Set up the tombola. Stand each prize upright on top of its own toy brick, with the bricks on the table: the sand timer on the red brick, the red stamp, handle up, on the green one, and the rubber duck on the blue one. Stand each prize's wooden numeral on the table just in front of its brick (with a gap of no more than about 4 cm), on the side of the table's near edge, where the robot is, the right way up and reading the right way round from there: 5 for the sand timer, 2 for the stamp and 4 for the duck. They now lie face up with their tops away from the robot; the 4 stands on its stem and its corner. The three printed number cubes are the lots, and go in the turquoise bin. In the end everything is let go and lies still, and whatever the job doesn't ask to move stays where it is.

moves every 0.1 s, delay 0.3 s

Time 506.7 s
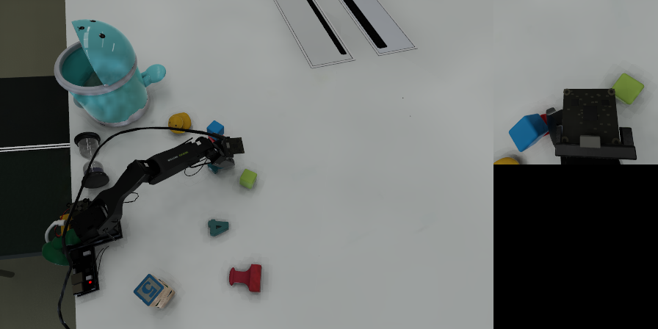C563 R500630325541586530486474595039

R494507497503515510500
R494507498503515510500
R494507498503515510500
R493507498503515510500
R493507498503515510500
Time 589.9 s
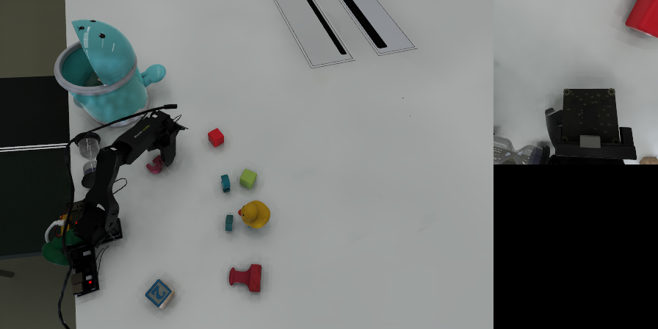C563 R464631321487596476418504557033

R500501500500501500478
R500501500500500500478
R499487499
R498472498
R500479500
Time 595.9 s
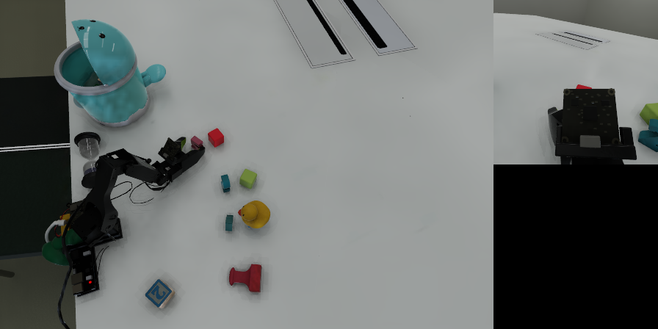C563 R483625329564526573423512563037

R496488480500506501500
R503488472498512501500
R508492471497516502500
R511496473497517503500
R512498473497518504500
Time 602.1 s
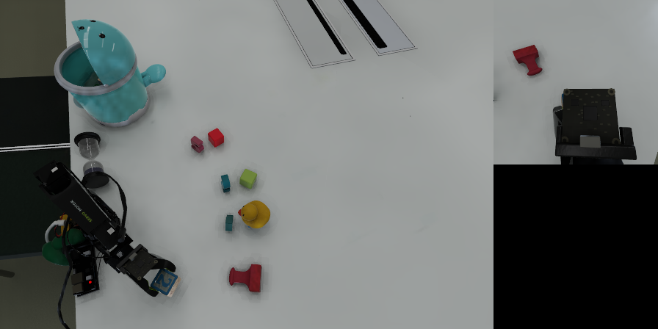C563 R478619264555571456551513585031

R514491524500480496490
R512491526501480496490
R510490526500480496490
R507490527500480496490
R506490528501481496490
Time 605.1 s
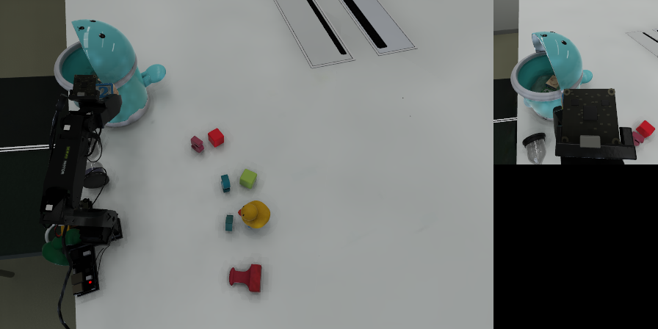C563 R445594332498551586400503496031

R485496513503494502490
R480496525504494502490
R479497526504493502490
R486499523505497502490
R491501520506499502490
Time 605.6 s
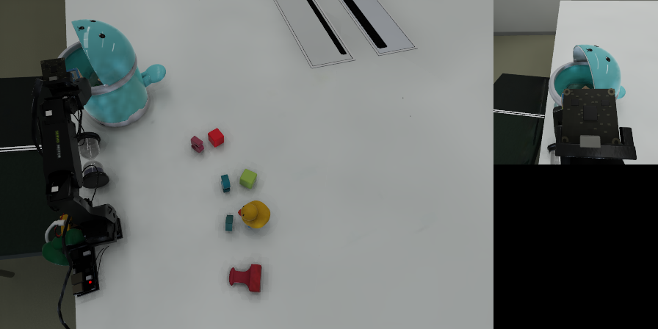C563 R433592339479547585403502475031

R494503516504499501490
R495501513504499502490
R496500508503500501490
R497503504
R497505503500499500490
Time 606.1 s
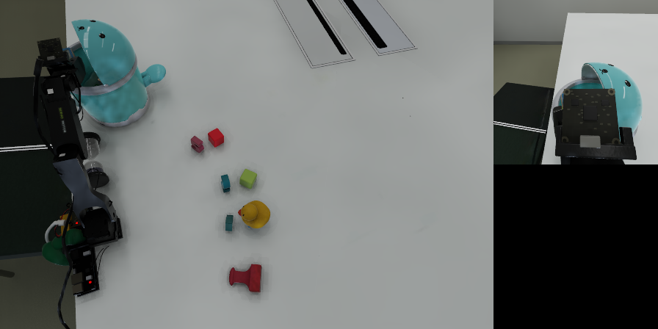C563 R429593349476540588404501473031

R497507503
R498504502499500500490
R498503502
R498503501500499500490
R498503500
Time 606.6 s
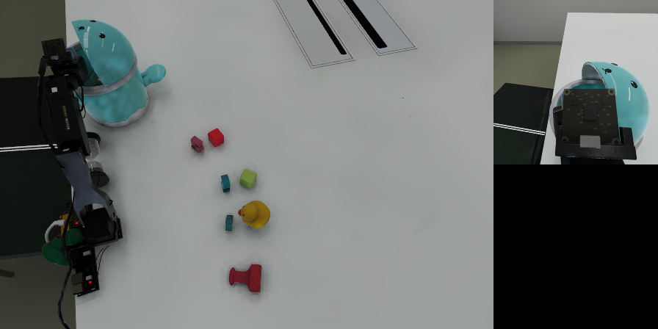C563 R428596351476542588404501473031

R498504500
R498502500500500501514
R498498499500500501511
R498497500501499501509
hold
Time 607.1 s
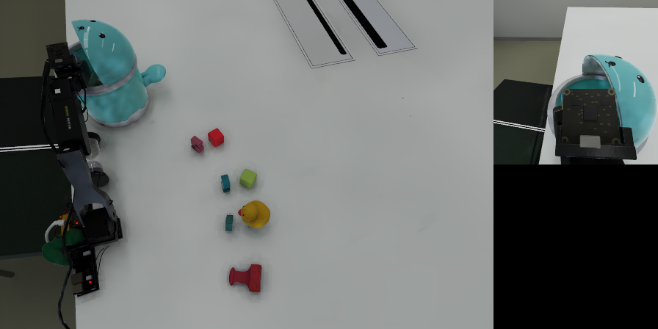C563 R428599352476545586404501473031

hold
R499501499
hold
hold
hold
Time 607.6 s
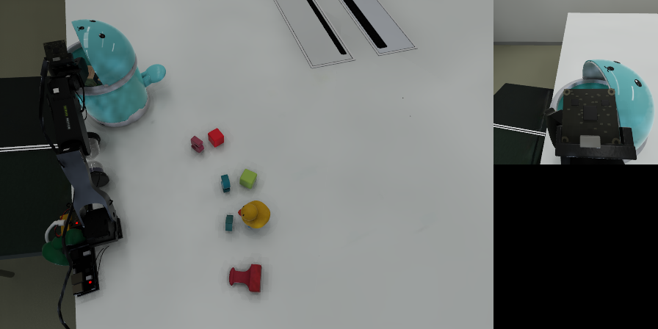C563 R428597351475542587404501472040

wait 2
R502495492
R504490485
R507491475498500499500
R509496468495500498500
R508497472495500498500
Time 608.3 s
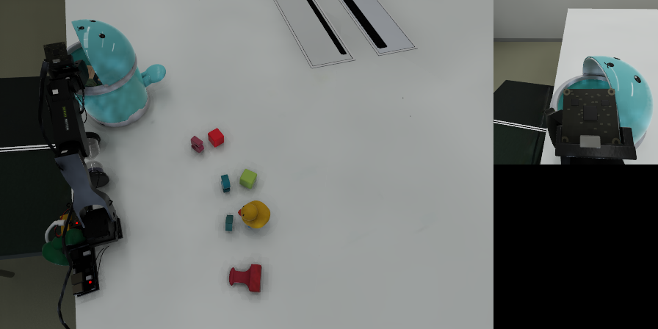C563 R429595348475543587404501472040

R506504474490499497500
R506509472484499495500
R504512478482498495500
R502512485483498495500
R500513488482498494500
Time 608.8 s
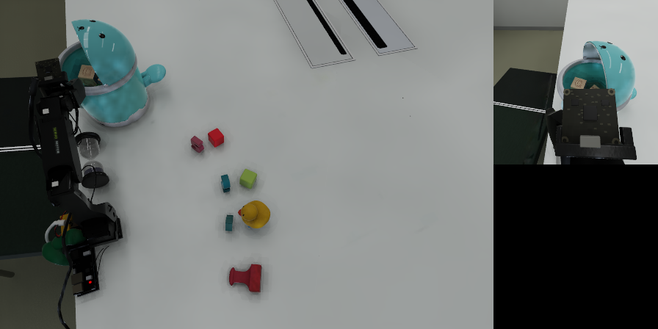C563 R432596333477558578404501471040

R500512491483498495500
R500512492484499495500
R500514492482498494500
R500513492483498494500
R500514492483498494500
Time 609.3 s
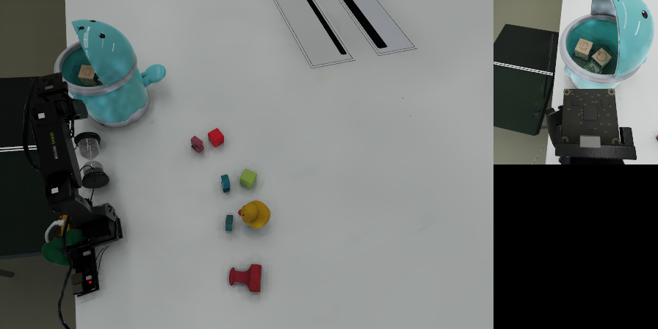C563 R433602326482582554405500468040

R500514492482498494500
R500513492482499493500
R500513492483499493500
R501513492483498493500
R501507496490499496500
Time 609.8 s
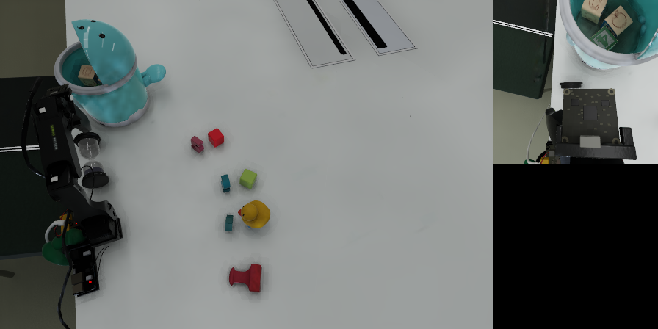C563 R433610322491597523406500465040

R500506497492499497500
R500508495489499495500
R501509495489499495500
R500505497494499498500
R500504497494499497500
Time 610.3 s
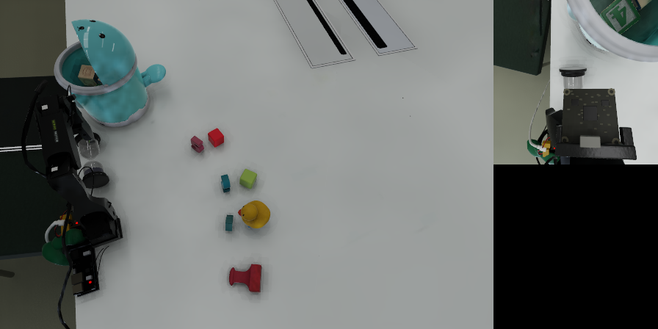C563 R433615319500600500407500464040

R501505496492499496500
R501506496491499496500
R501506496491499496500
R500504497495499498500
R500502499
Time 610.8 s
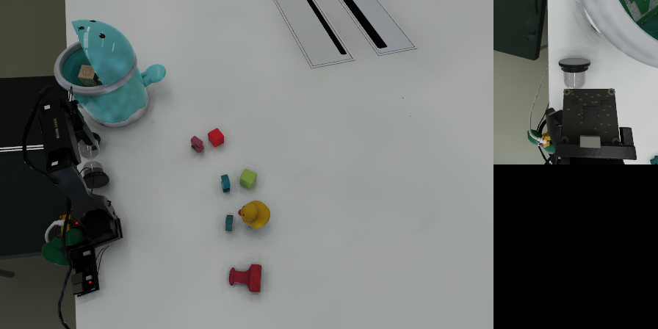C563 R433617317506599486407500463040

hold
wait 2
R500509501
R499518503
R499519502
R499517502
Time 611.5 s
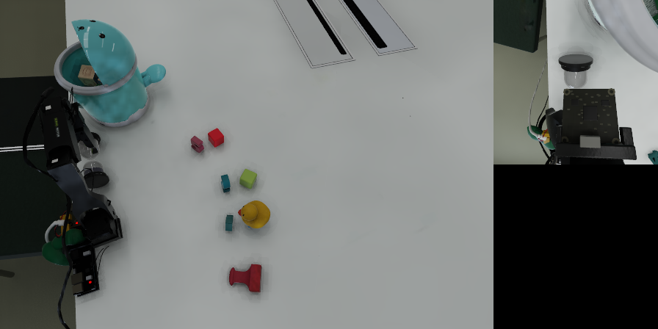C563 R433620317507598483408500462040

R499512502
R500508501
R500503501500500500460
R500501500499500500460
R500500500499500500468
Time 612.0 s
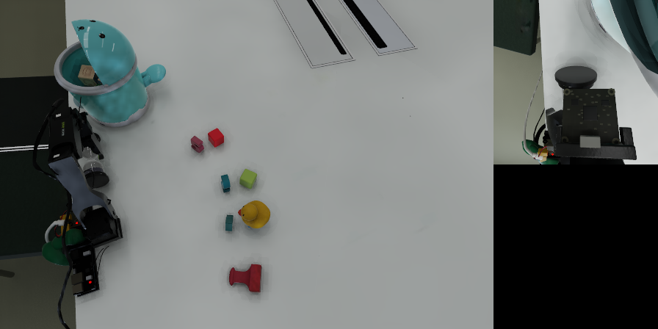C563 R433627318508598482408500462040

R501501500499500500481
R501501500500500500481
R500501500500500500481
R503487494
R505473489
